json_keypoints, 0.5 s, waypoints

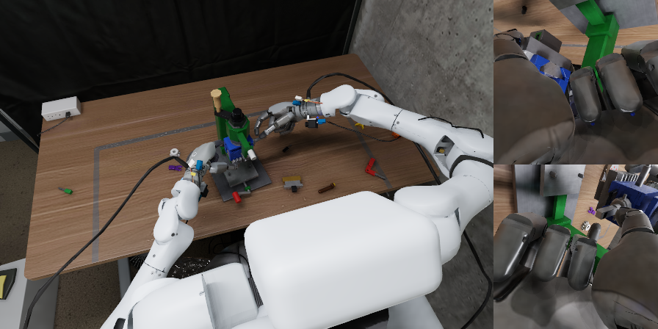R 509 -87 198, -46 76 -47, -80 -11 59, 25, tips -62 -146 232, -58 -178 232, -30 -144 134, -9 -147 131, 10 -154 122. L 473 18 153, 10 -65 -76, 98 18 -3, 56, tips -67 136 225, -68 208 227, -30 153 127, -9 155 124, 10 161 115. Camera -82 119 993, 52 -14 -84, -27 -96 0
{"right": {"points": [563.8, -177.9, 254.5, 527.0, -84.7, 184.7, 491.3, -89.8, 211.1], "thumb": [-61.7, -145.5, 231.6], "index": [-57.8, -178.5, 232.0], "middle": [-29.8, -144.3, 134.0], "ring": [-9.1, -147.0, 130.5], "little": [10.1, -153.5, 122.3]}, "left": {"points": [461.4, 96.0, 243.9, 510.4, 25.0, 152.2, 435.4, 11.5, 154.3], "thumb": [-66.9, 136.0, 225.4], "index": [-68.4, 207.8, 226.7], "middle": [-29.9, 153.3, 127.3], "ring": [-9.1, 155.0, 123.8], "little": [10.2, 161.0, 115.4]}}

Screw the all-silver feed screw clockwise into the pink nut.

{"right": {"points": [513.8, -184.6, 261.9, 521.1, -83.8, 193.1, 475.1, -90.7, 193.8], "thumb": [-61.6, -145.7, 231.5], "index": [-57.7, -178.2, 231.9]}, "left": {"points": [461.4, 95.9, 243.9, 489.1, 21.2, 152.7, 456.6, 15.3, 153.7], "thumb": [-67.0, 135.8, 225.5], "index": [-68.5, 208.1, 226.6], "ring": [-9.1, 155.0, 123.7]}}
